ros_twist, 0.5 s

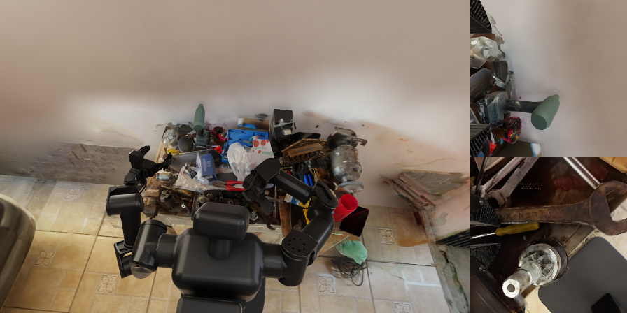R 336 -92 33, 5 6 -100, -71 70 1, 22. L 481 344 241, 94 -22 -27, -24 -97 -1, 105. Camera -149 -42 1258, 53 3 -85, 9 -100 2

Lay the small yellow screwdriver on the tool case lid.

right_twist: {linear: {x: 0.002, y: 0.000, z: -0.019}, angular: {x: 0.02, y: -0.02, z: 0.00}}
right_gripper: {position: 0.021}
left_twist: {linear: {x: 0.000, y: 0.000, z: 0.000}, angular: {x: 0.00, y: 0.00, z: 0.00}}
left_gripper: {position: 0.105}
